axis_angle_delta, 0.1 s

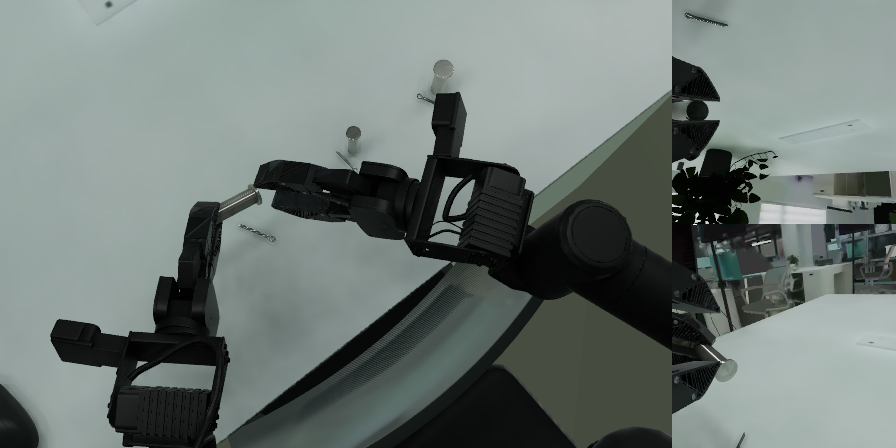R 468 -62 170, 73 58 -36, -35 -14 -93, 45. L 497 15 139, 68 -60 -43, 35 -26 90, 20. Camera 223 40 1002, 20 -15 -97, -61 -79 0

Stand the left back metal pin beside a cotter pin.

right position: 0.2 0.2 -0.4; rotation: 0.79 0.46 -0.40 7.3; gripper: 4.6
left position: 0.3 -0.5 0.5; rotation: -0.94 0.24 0.22 6.6; gripper: 0.0
